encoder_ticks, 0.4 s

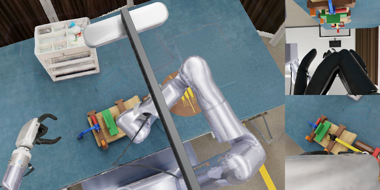R joints 107 -81 44 -106 87 112 -9, 303 -81 229, 27 51 -82, 58 -76 -28, 22, tips -12 98 110, -31 114 140, -31 74 86, -43 74 67, -58 71 57. L joints -26 -56 0 -101 91 57 -40, 338 254 194, -5 -94 -34, 100 -7 3, 65, tips 25 85 130, 44 135 145, 34 77 77, 47 83 63, 62 81 51. Camera -24 59 1262, 33 -12 -94, -35 -94 0
3262,1131,2549,847,3040,3320,1947,22,-12,98,110,-31,114,140,-31,74,86,-43,74,67,-58,71,57,1752,1414,2049,903,3083,2691,1595,65,25,85,130,44,135,145,34,77,77,47,83,63,62,81,51

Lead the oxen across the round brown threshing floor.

3302,1029,2430,968,3078,3323,2097,28,-12,98,110,-31,113,140,-31,74,86,-43,74,67,-58,71,57,1752,1414,2049,903,3083,2691,1595,67,25,85,130,44,135,145,34,77,77,47,83,63,62,81,51
